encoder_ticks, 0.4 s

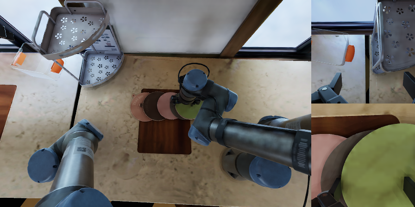R joints -29 -97 -137 -38 89 62, 299 -143 13, 0 -4 -100, -3 -100 4, 88. L joints -45 -54 -109 -86 71 41, 371 468 429, 46 1 -89, 1 -100 -1, 88. Camera 79 0 758, 29 1 -96, 2 -100 -1
1716,948,487,1614,3058,2757,88,1539,1435,802,1073,2861,2510,88

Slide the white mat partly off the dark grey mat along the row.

1701,965,463,1620,3057,2741,88,1539,1435,802,1073,2861,2510,88
